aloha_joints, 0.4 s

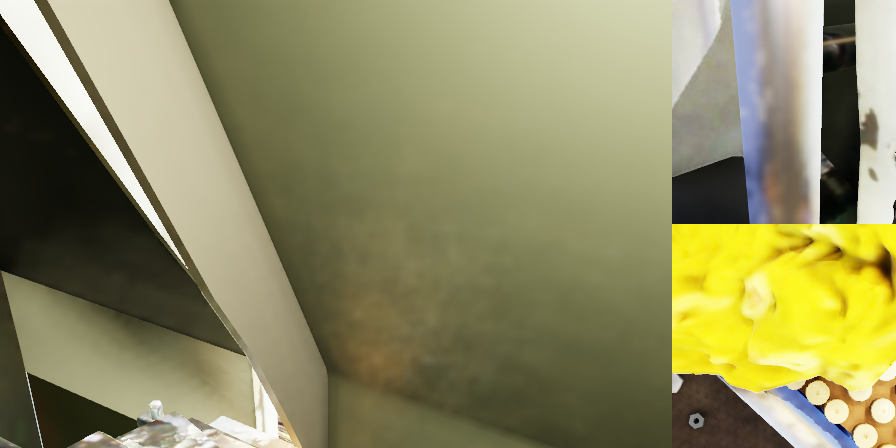R joints -14 78 99 -84 -7 -13, 280 -276 308, 48 1 -88, 1 -100 0, 94. L joints -5 68 116 -67 -16 -19, 264 256 514, 93 20 -30, 27 -94 21, 72. Camera 428 908 832, -17 -89 -41, -98 19 0
[-0.082, 1.179, 2.027, -1.168, -0.277, -0.326, 0.76, -0.245, 1.356, 1.729, -1.459, -0.117, -0.230, 1.00]

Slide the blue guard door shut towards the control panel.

[-0.043, 1.183, 1.980, -1.026, -0.241, -0.316, 0.76, -0.245, 1.356, 1.729, -1.459, -0.117, -0.230, 1.00]
